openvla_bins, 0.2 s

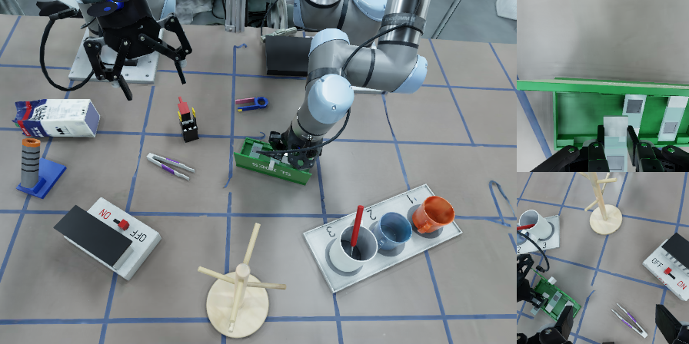R -169 -136 560, 20 74 64, -95 32 -7, 88. L 77 -46 882, -18 29 94, -96 -25 -10, 26. Camera 772, 8 -51 -86

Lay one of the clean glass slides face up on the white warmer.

128 128 128 128 128 128 255 117 112 125 161 112 120 0
